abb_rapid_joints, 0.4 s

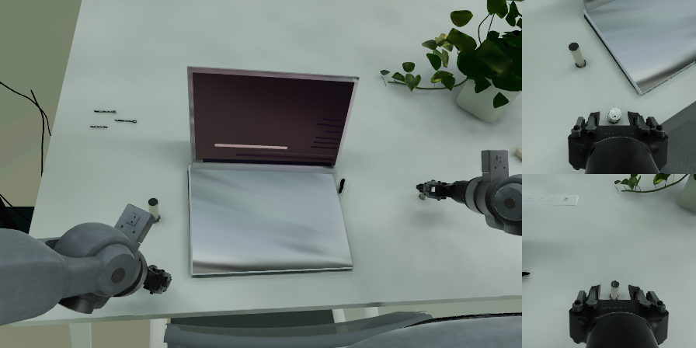R joints -26 25 -43 90 88 -20 23, 561 -393 39, 64 1 -77, 1 -100 0, 50. L joints -16 -17 100 -119 -91 23 -25, 361 237 38, 35 -21 -91, -50 -87 0, 51. Camera -3 197 847, 58 -18 -79, -10 -98 15
T_ROB_R: MoveAbsJ [-25.6,24.9,-42.5,90.3,87.9,-19.9,23.3], vmax, fine, tool0;
T_ROB_R: g_MoveTo 49.6;
T_ROB_L: MoveAbsJ [-15.9,-16.9,100.1,-119.4,-91.0,23.4,-25.0], vmax, fine, tool0;
T_ROB_L: g_MoveTo 50.8;

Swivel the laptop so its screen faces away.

T_ROB_R: MoveAbsJ [-24.6,19.9,-41.9,97.3,86.2,-20.9,23.9], vmax, fine, tool0;
T_ROB_R: g_MoveTo 50.4;
T_ROB_L: MoveAbsJ [-22.1,-7.7,98.6,-126.7,-90.9,32.3,-24.6], vmax, fine, tool0;
T_ROB_L: g_MoveTo 51.2;
